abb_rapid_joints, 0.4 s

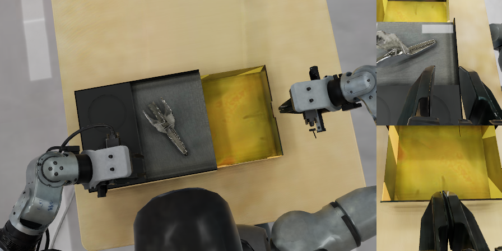R joints -70 -90 92 19 57 -34 68, 232 -218 115, 3 69 -72, 100 -4 0, 0. L joints -27 71 -5 -39 -39 42 -68, 179 76 156, -8 -76 -64, -100 10 1, 25. Camera 110 0 968, 15 -3 -99, -21 -98 0
T_ROB_R: MoveAbsJ [-69.6,-89.5,91.8,18.8,57.3,-34.1,68.1], vmax, fine, tool0;
T_ROB_R: g_MoveTo 0.0;
T_ROB_L: MoveAbsJ [-27.4,70.7,-5.4,-39.3,-39.0,42.0,-68.4], vmax, fine, tool0;
T_ROB_L: g_MoveTo 24.7;

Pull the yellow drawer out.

Stop;
